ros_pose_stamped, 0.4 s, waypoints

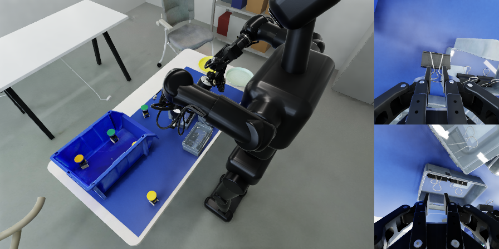R 394 -57 92, 29 27 -92, -51 86 9, 30. L 389 111 92, 23 -8 -97, 37 -92 16, 20. Camera -49 608 957, 35 -48 -80, -81 -59 0
right_pose: {position: {x: 0.3936, y: -0.0573, z: 0.0922}, orientation: {x: -0.250, y: 0.947, z: 0.094, w: 0.178}}
right_gripper: {position: 0.0298}
left_pose: {position: {x: 0.3891, y: 0.1113, z: 0.0922}, orientation: {x: 0.973, y: 0.196, z: 0.103, w: 0.062}}
left_gripper: {position: 0.0197}

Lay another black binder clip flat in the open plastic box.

right_pose: {position: {x: 0.3949, y: -0.0958, z: 0.1038}, orientation: {x: -0.492, y: 0.847, z: 0.036, w: 0.201}}
right_gripper: {position: 0.0376}
left_pose: {position: {x: 0.4003, y: 0.0442, z: 0.0980}, orientation: {x: 0.974, y: 0.184, z: 0.108, w: 0.073}}
left_gripper: {position: 0.0084}
